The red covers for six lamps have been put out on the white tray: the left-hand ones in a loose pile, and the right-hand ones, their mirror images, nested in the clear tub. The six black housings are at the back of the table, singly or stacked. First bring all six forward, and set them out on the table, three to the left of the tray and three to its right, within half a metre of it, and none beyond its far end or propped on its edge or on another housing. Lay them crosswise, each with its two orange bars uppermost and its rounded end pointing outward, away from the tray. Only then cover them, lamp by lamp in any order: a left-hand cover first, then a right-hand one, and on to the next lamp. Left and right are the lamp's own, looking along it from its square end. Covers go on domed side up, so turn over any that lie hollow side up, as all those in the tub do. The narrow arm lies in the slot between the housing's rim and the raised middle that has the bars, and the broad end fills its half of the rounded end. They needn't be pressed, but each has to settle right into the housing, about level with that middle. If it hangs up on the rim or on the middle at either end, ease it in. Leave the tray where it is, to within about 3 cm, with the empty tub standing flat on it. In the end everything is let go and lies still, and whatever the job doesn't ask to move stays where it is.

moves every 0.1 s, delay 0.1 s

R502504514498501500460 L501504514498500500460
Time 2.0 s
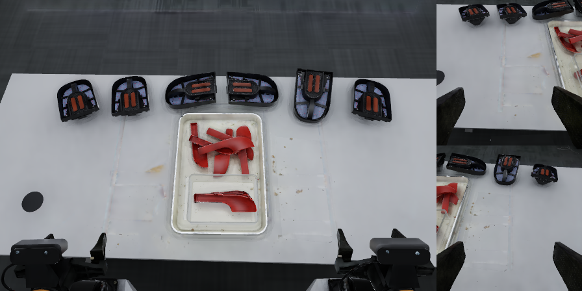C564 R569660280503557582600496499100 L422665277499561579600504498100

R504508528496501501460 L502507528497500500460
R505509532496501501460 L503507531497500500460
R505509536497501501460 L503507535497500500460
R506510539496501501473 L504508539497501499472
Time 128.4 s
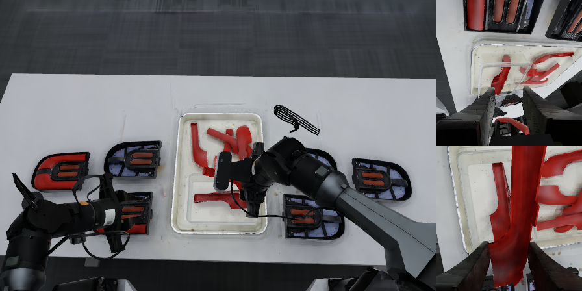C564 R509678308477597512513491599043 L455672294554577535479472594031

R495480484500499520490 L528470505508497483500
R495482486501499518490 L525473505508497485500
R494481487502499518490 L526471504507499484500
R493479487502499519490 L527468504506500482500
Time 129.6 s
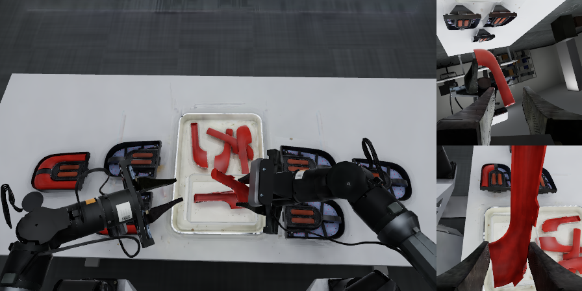C564 R504658298427566514510489599043 L479641295586531540469471590031

R494475492508494519490 L529468497500515485500
R495481493506495514490 L524483498499512490500
R497487494504496510490 L519493501499509495500
R498490494503497508490 L515497502499507497500
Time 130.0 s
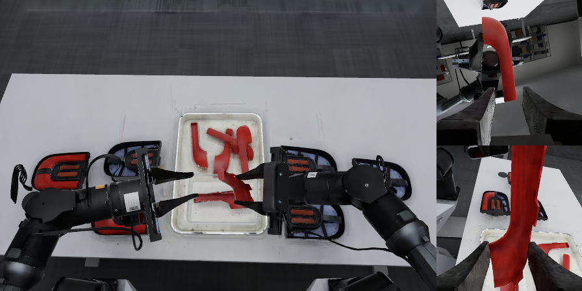C564 R502650297415550515506481598043 L488631293595518526479475594031

R498492494502498506490 L513498502499506497500
R498492494501498506490 L512498502499505497500
R498493494501498506490 L512498502499505497500
R498493494501498506490 L512498502499505497500
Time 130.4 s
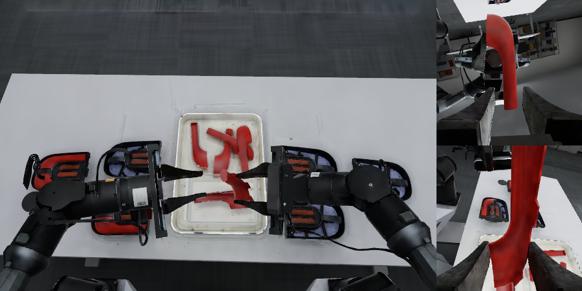C564 R502648297412546515505477597043 L491631293597516519485476596031

R498493494501498505490 L510498502500504498500
R499495495500499504490 L507498501500503498500
R499496495499499503490 L505499501
R499497495499500503490 L504499501
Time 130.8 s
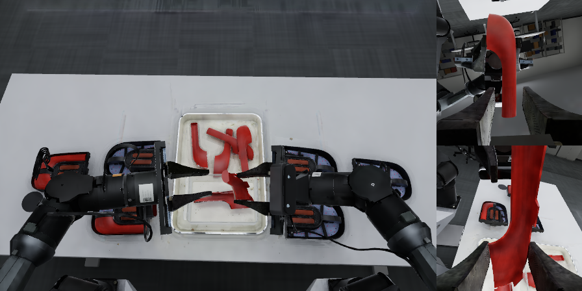C564 R502647297411543515504476597043 L493631294597516516488477597031

R499498495498500503490 L503499501
R499498496498500503490 L503500501
R499498496 L503500501
R499498496 L502500501
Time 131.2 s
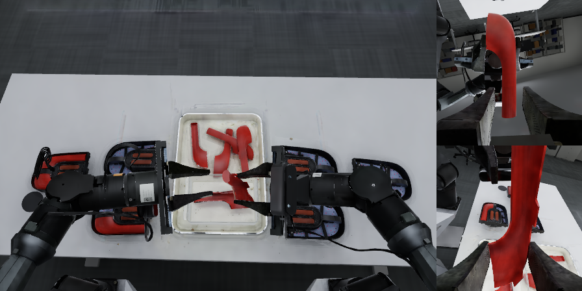C564 R502647296410542515505476597043 L494631294598515515488477597031

R499499497
hold
hold
hold
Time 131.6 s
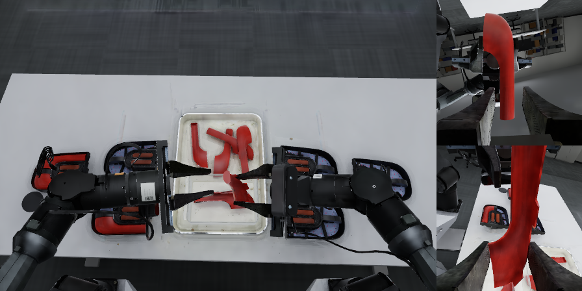C564 R502646296410541515505477597043 L494631294598514515488477597031

hold
L508501501
L514503502
L516504505500499499500
L510503507500497499500
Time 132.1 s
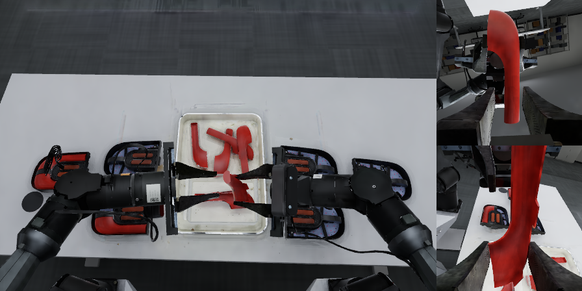C564 R502646296410541515505477597043 L497631293598514512491478597031

L508503507501497499500
L508503506
L508504506
L508505506
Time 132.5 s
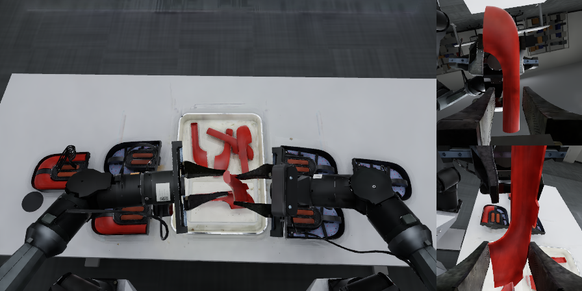C564 R502646296410541515505477597043 L501631294598512513490477597031

L508504506
L508503506
L505502506500498500500
L502502506
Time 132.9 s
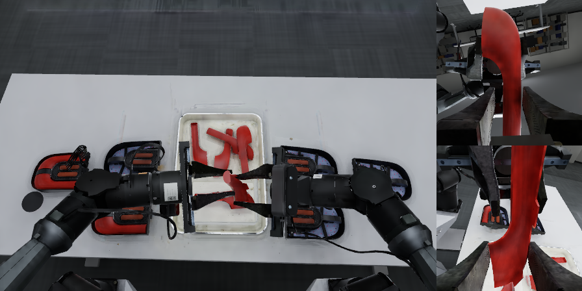C564 R502646296410541515505477597043 L504632294598512513490478597031

L500501505
L500501504
L500501503
L500501503
L499501503
